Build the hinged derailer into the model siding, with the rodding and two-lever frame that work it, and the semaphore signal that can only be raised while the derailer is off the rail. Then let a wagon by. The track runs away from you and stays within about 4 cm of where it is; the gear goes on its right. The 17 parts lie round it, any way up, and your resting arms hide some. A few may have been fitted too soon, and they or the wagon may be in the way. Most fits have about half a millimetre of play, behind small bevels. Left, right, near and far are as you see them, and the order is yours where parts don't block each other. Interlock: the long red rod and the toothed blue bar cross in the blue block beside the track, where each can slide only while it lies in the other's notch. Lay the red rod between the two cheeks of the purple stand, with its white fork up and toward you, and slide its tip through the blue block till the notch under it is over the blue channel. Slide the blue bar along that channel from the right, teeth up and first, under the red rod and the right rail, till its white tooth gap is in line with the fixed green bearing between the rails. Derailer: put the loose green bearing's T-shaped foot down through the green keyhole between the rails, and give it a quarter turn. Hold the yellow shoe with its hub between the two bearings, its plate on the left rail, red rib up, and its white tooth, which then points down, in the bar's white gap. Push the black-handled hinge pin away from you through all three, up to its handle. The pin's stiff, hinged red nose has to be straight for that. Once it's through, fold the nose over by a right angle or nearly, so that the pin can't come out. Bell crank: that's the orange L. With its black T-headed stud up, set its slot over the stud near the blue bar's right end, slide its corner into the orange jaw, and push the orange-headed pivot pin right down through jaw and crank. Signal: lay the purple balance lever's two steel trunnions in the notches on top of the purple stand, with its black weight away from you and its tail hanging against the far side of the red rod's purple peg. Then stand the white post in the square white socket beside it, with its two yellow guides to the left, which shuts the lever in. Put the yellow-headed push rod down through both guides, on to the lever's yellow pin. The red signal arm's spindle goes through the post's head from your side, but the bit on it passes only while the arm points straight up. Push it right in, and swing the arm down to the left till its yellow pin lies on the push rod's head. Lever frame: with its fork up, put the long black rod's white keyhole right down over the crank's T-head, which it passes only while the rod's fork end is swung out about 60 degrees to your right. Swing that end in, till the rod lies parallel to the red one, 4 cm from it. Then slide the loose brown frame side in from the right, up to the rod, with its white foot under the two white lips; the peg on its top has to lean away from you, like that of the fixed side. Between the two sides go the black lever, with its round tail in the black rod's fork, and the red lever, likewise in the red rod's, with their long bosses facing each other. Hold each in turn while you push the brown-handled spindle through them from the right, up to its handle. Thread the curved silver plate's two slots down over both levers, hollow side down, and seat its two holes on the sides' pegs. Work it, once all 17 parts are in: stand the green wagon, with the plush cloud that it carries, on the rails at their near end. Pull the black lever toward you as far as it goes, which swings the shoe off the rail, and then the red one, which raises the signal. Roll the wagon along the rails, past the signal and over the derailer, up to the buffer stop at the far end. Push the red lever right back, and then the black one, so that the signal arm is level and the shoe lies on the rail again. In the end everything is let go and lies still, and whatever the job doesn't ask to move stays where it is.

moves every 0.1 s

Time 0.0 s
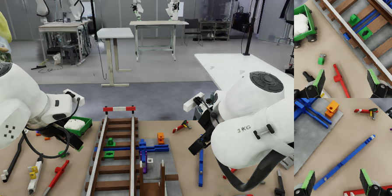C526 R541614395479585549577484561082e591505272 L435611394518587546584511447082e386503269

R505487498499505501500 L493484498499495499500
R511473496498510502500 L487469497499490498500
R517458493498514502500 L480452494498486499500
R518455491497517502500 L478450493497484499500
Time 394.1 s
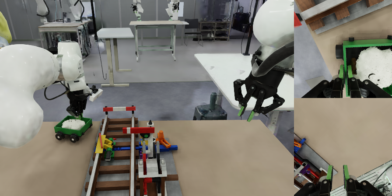C526 R569581386482598511573521434019e593506260 L419628462500600500474500403005e417546342

L500500500500500500495
L501487499
L501474497
L504467487500494500495
L507471478500487500495
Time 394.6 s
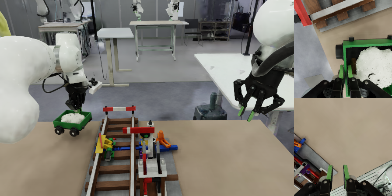C526 R569581386482598511573521434019e593506260 L420619459500600500481500402005e417542339

L511481472500486501495
L511482472500486501495
L509481473500485500495
L508480473501485500495
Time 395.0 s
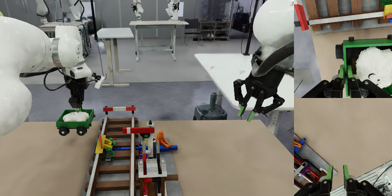C526 R569581386482598511573521434019e593506260 L425611448500600500503500400005e420531329

L509481473501486501495
L510482472500486501495
L510482473500486500495
L508481472500486500495
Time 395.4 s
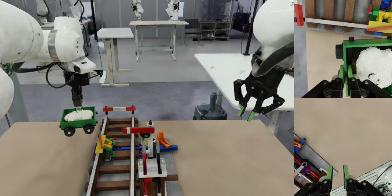C526 R569581386482598511573521434019e593506260 L430603437500600500525500403005e420523318

L509481472500486500495
L510481473501486501495
L509481473501485501495
L509481472500485500495
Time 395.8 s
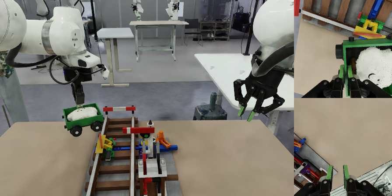C526 R569581386482598511573521434019e593506260 L434595426499600500545501411005e416515308

L509481472500486499495
L509481473500486500495
L510481472500486501495
L509481472500486501495
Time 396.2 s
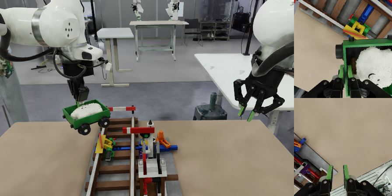C526 R569581386482598511573521434019e593506260 L439587414499600500563501423005e407509300

L509482473500485500495e463488487
L509482473500485500495
L509482472500486500495
L510484471500486500495
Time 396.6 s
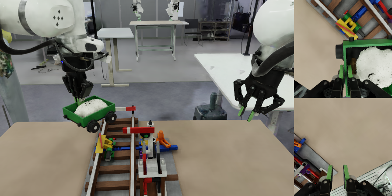C526 R569581386482598511573521434019e593506260 L443580403499600500579500439005e393505296

L512489470501484500495
L511492469500483500495
L512497468500483500495
L512498468500483500495
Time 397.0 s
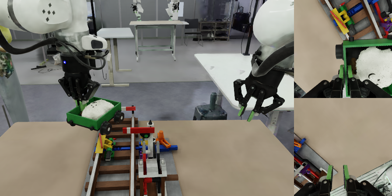C526 R569581386482598511573521434019e593506260 L448577390499600500592500461005e382505292

L511502468501483500495
L511504468500483500495
L511510470500484500495
L512514473500485500495
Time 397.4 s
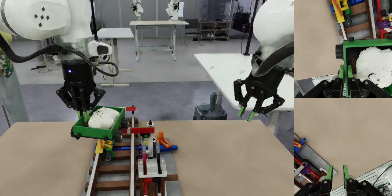C526 R569581386482598511573521434019e593506260 L453579377499600499599501485005e376505288

L510519475501486500495
L509521477501487500495
L507526481501490500495
L506530485500492499495
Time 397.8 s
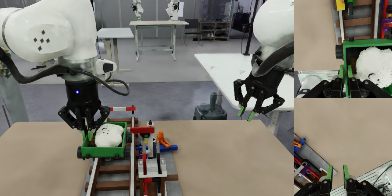C526 R569581386482598511573521434019e593506260 L457589368498600500600502503005e373505286

L503533493500496499495
L501532497
L501519501
L502517501
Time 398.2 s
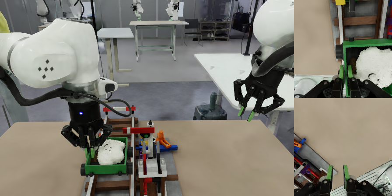C526 R569581386482598511573521434019e593506260 L457600367499600500600501505005e375504286

L501516501
L500522500
L501514500
L502509500
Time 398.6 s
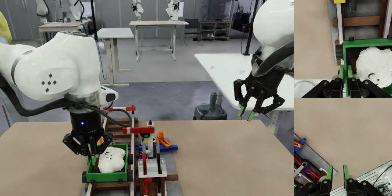C526 R569581386482598511573521434019e593506260 L457607367499600500600502505005e377504287

L501508501
L501511500
L501509500
L501507500
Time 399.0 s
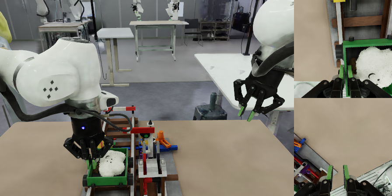C526 R569581386482598511573521434019e593506260 L457610367499600500600502505005e378504288

L501507501
L501508500
L502506500
L502502500
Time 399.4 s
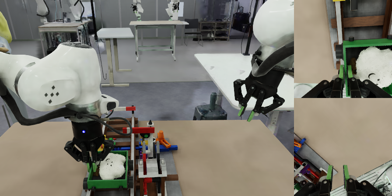C526 R569581386482598511573521434019e593506260 L457613367499600500600501505005e379504288

hold
hold
hold
hold
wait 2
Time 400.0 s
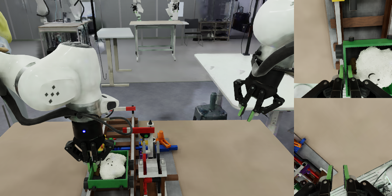C526 R569581386482598511573521434019e593506260 L458613367499600500600501505005e379504288

L500503499
L500506499500500499495
L500508499
L500508500
L500505500
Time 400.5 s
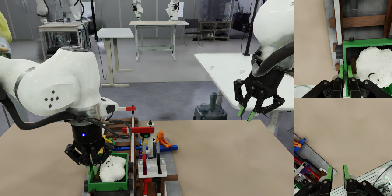C526 R569581386482598511573521434019e593506260 L457615367500600499600500505005e379504288

L501504500
L500504500
L500504500
L500505500
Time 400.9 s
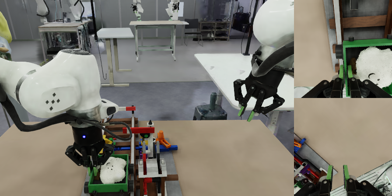C526 R569581386482598511573521434019e593506260 L457617367500600500600500505005e380504289

L500503500
L500502500
hold
hold
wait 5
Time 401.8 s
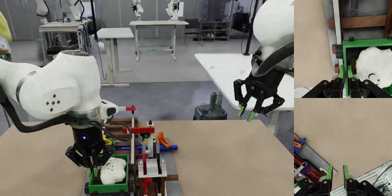C526 R569581386482598511573521434019e593506260 L458617367500600500600500505005e380504289

L500500499500500500514
L500500499500500500512
L500500499500500500512
hold
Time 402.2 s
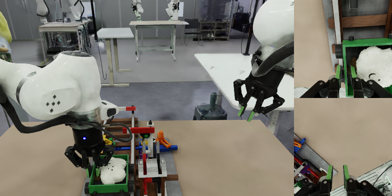C526 R569581386482598511573521434019e593506260 L458617367500600499600500505017e380504289

L499490501
L499482501
L499476500
L498477499
